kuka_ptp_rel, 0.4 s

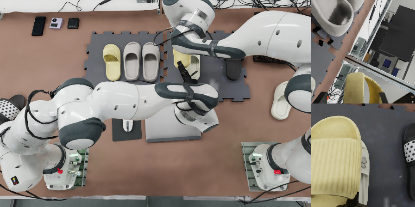R joints 37 27 10 -87 -27 107 57, 544 -125 259, 20 -30 -93, -6 -95 29, 1. L joints -62 47 -18 -83 89 91 117, 425 -89 222, 94 25 -24, 12 42 90, 67. Camera -44 24 1036, 32 2 -95, 0 -100 -2

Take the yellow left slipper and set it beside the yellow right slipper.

R: PTP_REL {A1 0.00, A2 0.00, A3 0.00, A4 0.00, A5 0.00, A6 -0.11, A7 0.00}
R: GRIP(0.0)
L: PTP_REL {A1 -0.40, A2 0.29, A3 0.01, A4 0.23, A5 -0.15, A6 -0.25, A7 0.34}
L: GRIP(54.7)
